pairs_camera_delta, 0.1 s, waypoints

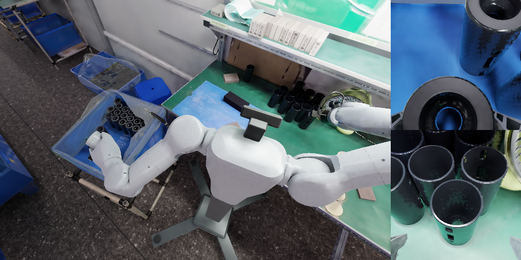R 625 -65 913, 16 -5 99, 97 22 -14, 76. L -570 132 1057, -49 29 82, 40 -76 51, 52. Camera 860, 0 -56 -83

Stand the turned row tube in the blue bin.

R: position x=+2 y=-1 z=+13 rotation rx=+0.0 ry=-0.1 rz=+0.0 grip=+1 | L: position x=+0 y=+0 z=+0 rotation rx=-0.2 ry=-0.8 rz=+0.6 grip=+15
